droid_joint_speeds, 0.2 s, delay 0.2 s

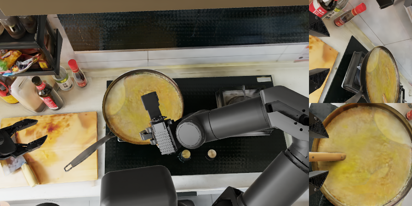R joints 41 -144 -47 -144 -166 1 -51, 333 -60 230, 34 12 -93, 31 -95 -1, 62. L joints 24 34 45 -132 9 32 -81, 349 345 237, 53 -64 -55, -82 -54 -16, 61. Camera 36 -35 1211, 38 -3 -93, -5 -100 1

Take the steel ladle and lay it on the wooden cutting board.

[0.36, -0.10, 0.09, 0.05, 0.25, -0.21, -0.04, 0.61, 0.00, 0.00, 0.00, 0.00, 0.00, 0.00, 0.00, 0.44]
